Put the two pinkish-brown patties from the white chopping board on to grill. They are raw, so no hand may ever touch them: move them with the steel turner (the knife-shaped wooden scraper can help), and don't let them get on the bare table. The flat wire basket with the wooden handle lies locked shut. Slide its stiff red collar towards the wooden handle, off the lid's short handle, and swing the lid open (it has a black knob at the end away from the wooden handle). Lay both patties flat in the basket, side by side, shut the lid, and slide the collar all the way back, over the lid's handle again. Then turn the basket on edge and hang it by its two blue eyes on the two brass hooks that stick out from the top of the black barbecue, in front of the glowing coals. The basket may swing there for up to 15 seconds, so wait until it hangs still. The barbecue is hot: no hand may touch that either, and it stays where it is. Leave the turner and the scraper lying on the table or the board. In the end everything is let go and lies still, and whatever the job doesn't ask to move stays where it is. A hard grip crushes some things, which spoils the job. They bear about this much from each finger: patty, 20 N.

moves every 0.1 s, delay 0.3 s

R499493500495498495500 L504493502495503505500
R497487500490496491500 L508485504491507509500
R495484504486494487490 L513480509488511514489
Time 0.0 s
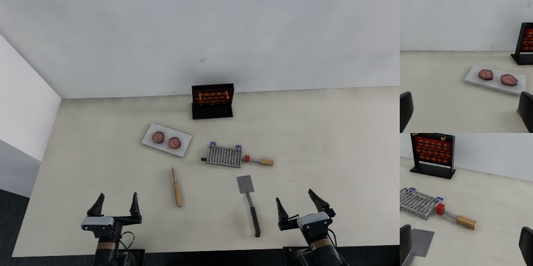C562 R572683289481530593597492523100 L433680290498520598600499502100

R494485507485492484490 L516478512489513516489
R492489512484490483476 L518482516489514517472
R491491515484489483480 L519484519490515517478
R490493518485488484470 L520487522491516517467
R489495520485487485479 L521489524492516517477
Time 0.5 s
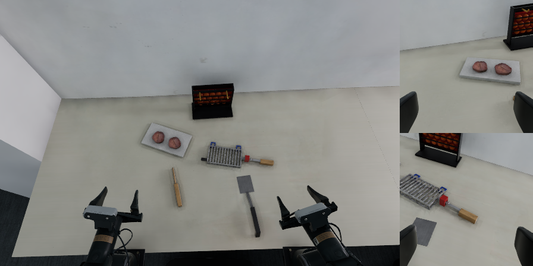C562 R570678290479548585593483533082 L438674293507535593598514487079

R487499523485485487480 L523492526492517517477
R486501526485484489489 L526494527492517516488
R485505528486483490495 L529497528493518515494
R485507530486483491500 L530500528493518514500
R484511532486483492500 L531504529494519514500
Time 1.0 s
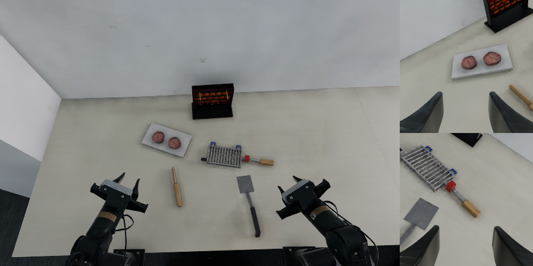C562 R565676299478569569580472554043 L446671303516551585586534463036

R485514534486482493500 L533507529494519514500
R484520535486481494500 L535510528495519513500
R484524535487480495500 L537513528495519513500
R484530535487480497500 L538517527495519513500
R484533535488480498500 L540519527496519513500
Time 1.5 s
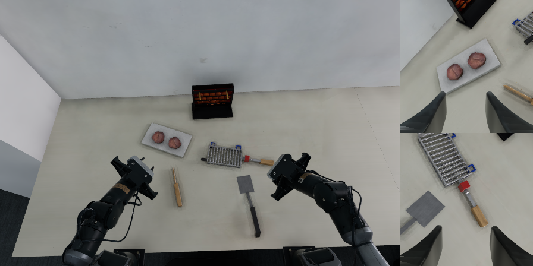C562 R558682314473585545557477579043 L459675316526565571562545436036

R484539535488479500500 L541524525496519512500
R485544534488479501500 L542527524496520512500
R486548530489480503500 L542531522497521512500
R486551527490480504500 L543533520497521511500
R489543519493485505500 L544537517497520511500
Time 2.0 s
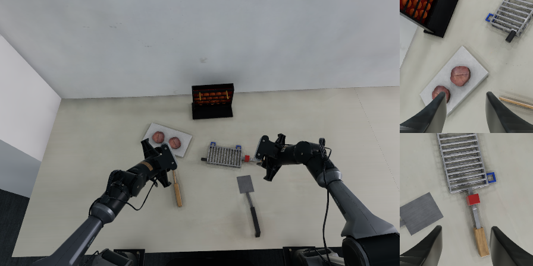C562 R552696327467591523534489593043 L473684326530575559536548420036

R491534513495489504500 L545540515498520510500
R495518506497494503500 L544543512498520510500
R497507503498497502500 L542545510499520509500
L534537507499516507500
L527529505500512504500
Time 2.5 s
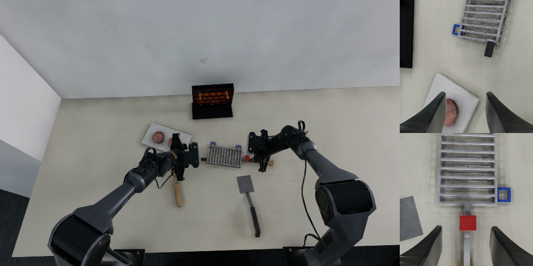C562 R548713335461592508516498599043 L489702332532584544502545411036

L517514504501506501500
L510504504
L506498504
L505497504
L505497504
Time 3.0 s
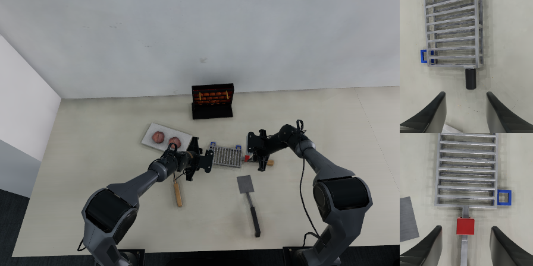C562 R547713336460591507515499599043 L497714333531588536483543411036

L505497503
L504498502
L502499501
hold
hold
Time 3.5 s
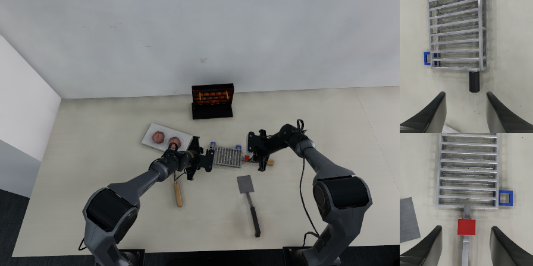C562 R547713335460591506515500599043 L498714334532587537484544412036

hold
R498511501 L502512502
R497523502 L504524504
R496526502 L505528504
R496526501 L504527503
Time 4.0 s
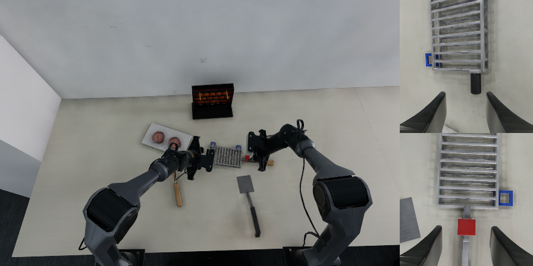C562 R547714335459591506514500599043 L499714335533587538485544412036

R496520500 L503519502
R496515499 L501514501
R497510498 L500508500
R498506497 L500504499
R499504497501500500460 L499502499499500501464
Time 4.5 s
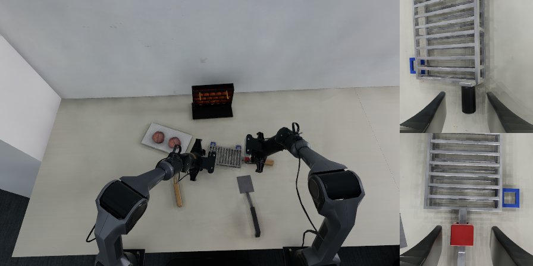C562 R547722337459591506515500599043 L500724336533587538484544412036

R499504497501500499460 L499502498499500501464
R499503497501500499472 L499502498499500501479
R499503498500500499482 L499501498499501501488
R499502497500500499482 L499501498499501501488
R499502497500500499482 L499501498499501501488
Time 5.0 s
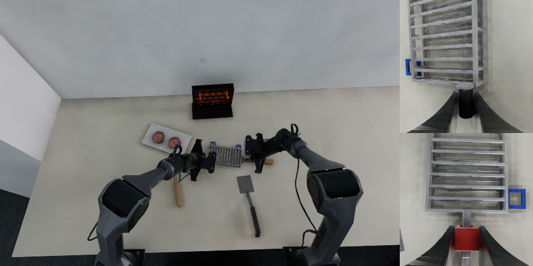C562 R546723337459591506515500599020 L501725337533587538485544411012

R499502497 L499501498
R499502498 L499501498
R504502497 L499501499
R510502496
R514502495
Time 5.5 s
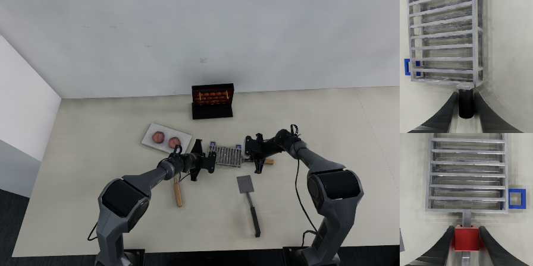C562 R546723336459591507515499599020 L501725337533587537485544411012

R517502495
R521502496
R521502496
R520502497 L499501499
R519502497
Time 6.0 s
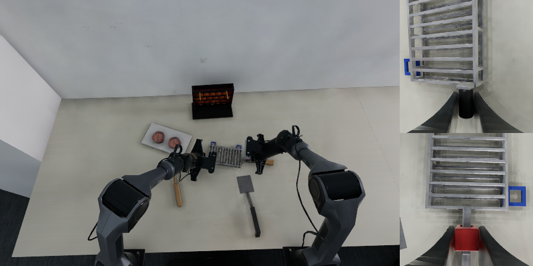C562 R548723336459591508516499599020 L501724336533587537485544411012

R518502497
R518502497
R516502497
R513502498
R511502498
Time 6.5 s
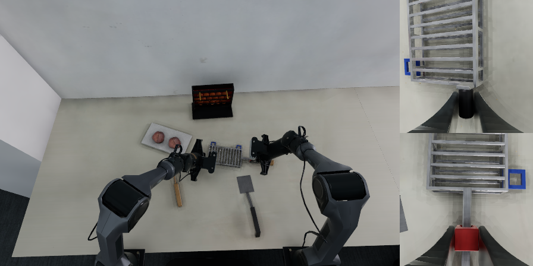C562 R552723335459591508516499599020 L501724336533587537485544411012

R510502498
R510502498
R510502498
R507502499
R505502500
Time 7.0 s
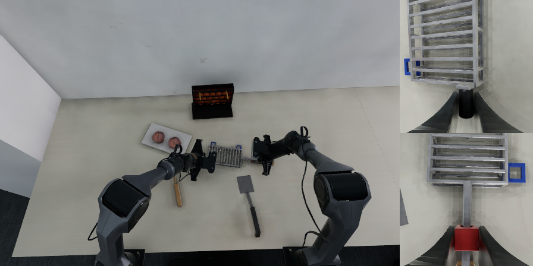C562 R554723335459591508516499599020 L501724336533587537485544411012

R503501500
R503501500
R502501500
R502501500
R502501500
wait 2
L500487502
L500474505
L502463513
L503458520
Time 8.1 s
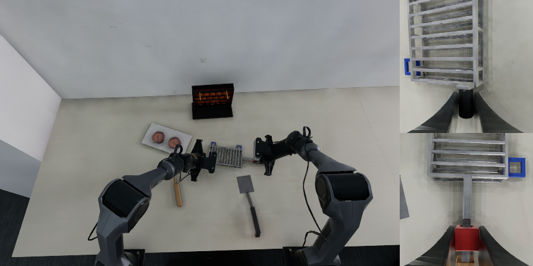C562 R555723335458591507515499599020 L501724336533587537485543411012

L504461528
L505464534
R499500500 L506472540503501499490
L506479542
R498499500 L506489544
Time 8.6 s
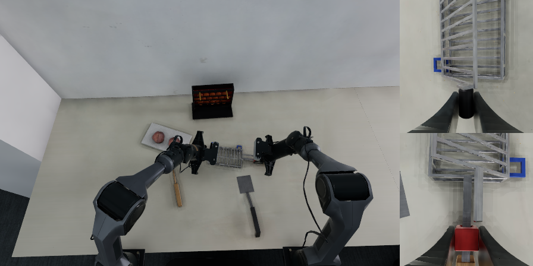C562 R555723334458591507515499599020 L502712342533588535485542410012

R498499500 L506496544
R498499500 L506506542
R498499500 L505513539
R498499500 L504522534
R498499500 L503528529
